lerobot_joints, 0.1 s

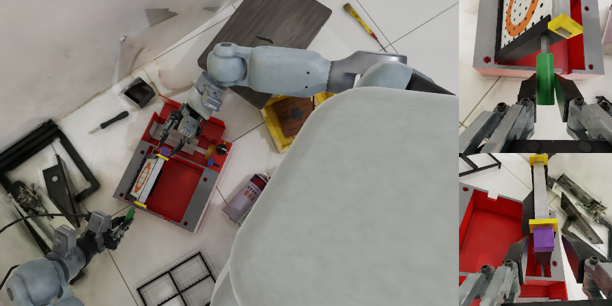R joints -62 56 8 90 -15 24 -55, 376 -49 204, 17 82 -54, 87 13 47, 39. L joints 51 -46 -2 -87 2 23 74, 360 163 184, -9 -59 -81, -96 -16 23, 19. Camera 113 39 1200, 11 -17 -98, -85 -53 0
{"right_j1.pos": -61.8, "right_j2.pos": 56.1, "right_j3.pos": 7.5, "right_j4.pos": 89.8, "right_j5.pos": -15.5, "right_j6.pos": 24.0, "right_j7.pos": -54.8, "right_grip.pos": 39, "left_j1.pos": 50.9, "left_j2.pos": -45.8, "left_j3.pos": -2.0, "left_j4.pos": -87.2, "left_j5.pos": 1.8, "left_j6.pos": 23.0, "left_j7.pos": 74.5, "left_grip.pos": 19}

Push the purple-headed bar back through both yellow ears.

{"right_j1.pos": -62.3, "right_j2.pos": 54.9, "right_j3.pos": 8.1, "right_j4.pos": 90.6, "right_j5.pos": -14.3, "right_j6.pos": 24.1, "right_j7.pos": -55.1, "right_grip.pos": 40, "left_j1.pos": 52.4, "left_j2.pos": -43.8, "left_j3.pos": -0.9, "left_j4.pos": -89.4, "left_j5.pos": 0.0, "left_j6.pos": 22.0, "left_j7.pos": 70.3, "left_grip.pos": 0}
